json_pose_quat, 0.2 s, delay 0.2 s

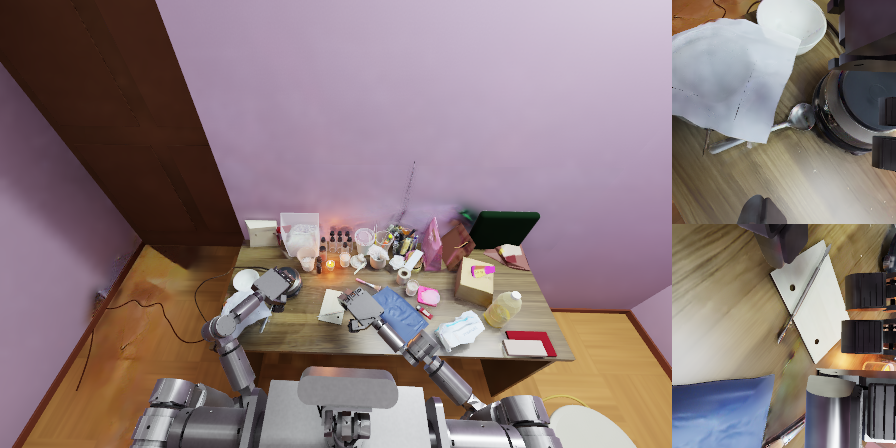R 442 -18 123, 14 25 -96, -96 -21 -20, 37, tips -59 -67 136, -67 -111 133, -43 -127 131, -6 -90 63. L 470 272 174, -15 18 -97, 99 -4 -16, 78, tips -59 70 138, -74 156 130, -54 185 130, -11 105 32. Camera -74 9 1208, 68 3 -74, 5 -100 -1
{"right": {"position": [0.442, -0.018, 0.123], "rotation": [0.144, -0.776, 0.613, 0.020], "gripper": 0.037, "thumb": [-0.059, -0.067, 0.136], "index": [-0.067, -0.111, 0.133], "middle": [-0.043, -0.127, 0.131], "ring": [-0.006, -0.090, 0.063]}, "left": {"position": [0.470, 0.272, 0.174], "rotation": [0.116, -0.722, -0.682, -0.008], "gripper": 0.078, "thumb": [-0.059, 0.070, 0.138], "index": [-0.074, 0.156, 0.130], "middle": [-0.054, 0.185, 0.130], "ring": [-0.011, 0.105, 0.032]}}

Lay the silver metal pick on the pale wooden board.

{"right": {"position": [0.426, -0.035, 0.134], "rotation": [0.142, -0.788, 0.598, 0.023], "gripper": 0.040, "middle": [-0.042, -0.127, 0.131], "ring": [-0.006, -0.090, 0.064]}, "left": {"gripper": 0.080, "index": [-0.074, 0.155, 0.130], "middle": [-0.053, 0.184, 0.130]}}
